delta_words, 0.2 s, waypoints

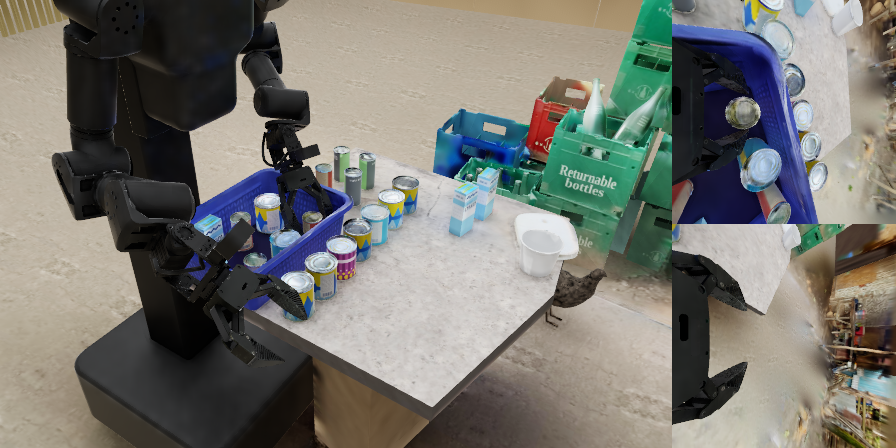R -50 664 620, 79 56 -26, -31 0 -95, 95. L -52 819 1153, 35 81 -47, -80 0 -60, 69. Camera 865, 0 57 82, 100 0 0

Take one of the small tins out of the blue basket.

L near 1 tipaway 0 close 40
